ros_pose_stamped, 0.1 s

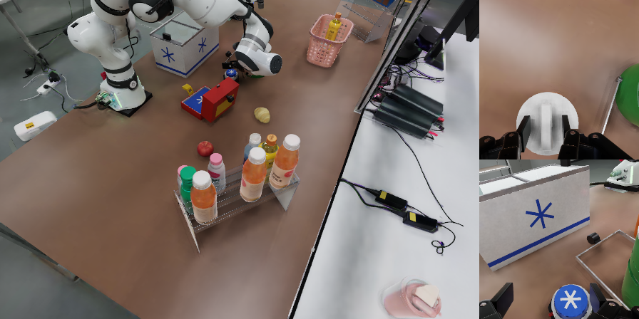R 336 -157 118, -77 39 -50, 52 84 -14, 87. L 278 175 116, 21 12 -97, 49 -87 -1, 40. Camera 867 -1152 877, -24 54 -81, 88 47 5
right_pose: {position: {x: 0.3362, y: -0.1565, z: 0.1184}, orientation: {x: -0.268, y: -0.824, z: -0.075, w: 0.493}}
right_gripper: {position: 0.0870}
left_pose: {position: {x: 0.2784, y: 0.1754, z: 0.1162}, orientation: {x: -0.960, y: -0.250, z: -0.118, w: 0.034}}
left_gripper: {position: 0.0404}

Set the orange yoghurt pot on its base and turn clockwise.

right_pose: {position: {x: 0.3487, y: -0.1541, z: 0.0863}, orientation: {x: -0.163, y: -0.856, z: -0.048, w: 0.489}}
right_gripper: {position: 0.0876}
left_pose: {position: {x: 0.2785, y: 0.1752, z: 0.1162}, orientation: {x: -0.960, y: -0.250, z: -0.118, w: 0.034}}
left_gripper: {position: 0.0400}
